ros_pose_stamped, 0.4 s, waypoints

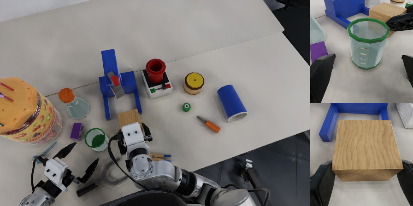R 291 -16 40, 87 -5 -49, -6 -100 0, 66. L 262 139 58, 57 -78 -25, -81 -59 1, 80. Camera 90 -20 680, 37 -14 -92, -35 -94 0
right_pose: {position: {x: 0.2910, y: -0.0164, z: 0.0395}, orientation: {x: 0.864, y: -0.026, z: 0.502, w: 0.016}}
right_gripper: {position: 0.0661}
left_pose: {position: {x: 0.2620, y: 0.1386, z: 0.0577}, orientation: {x: 0.706, y: -0.355, z: 0.545, w: 0.280}}
left_gripper: {position: 0.0803}

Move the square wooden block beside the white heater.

right_pose: {position: {x: 0.2675, y: -0.0972, z: 0.0559}, orientation: {x: 0.833, y: 0.212, z: 0.495, w: -0.129}}
right_gripper: {position: 0.0536}
left_pose: {position: {x: 0.2620, y: 0.1384, z: 0.0578}, orientation: {x: 0.706, y: -0.355, z: 0.545, w: 0.281}}
left_gripper: {position: 0.0806}
